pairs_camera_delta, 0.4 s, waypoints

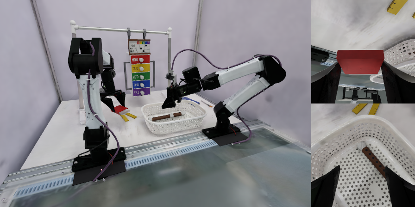R 54 -3 790, -87 26 42, 31 -38 87, 73. L -205 22 783, 11 94 32, 59 -32 74, 63. Camera 456, 0 -91 -40

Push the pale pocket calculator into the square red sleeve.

R: position x=+0 y=+0 z=+0 grip=+1 | L: position x=-11 y=+61 z=+35 rotation rx=-0.5 ry=+4.4 rz=+2.1 grip=-41
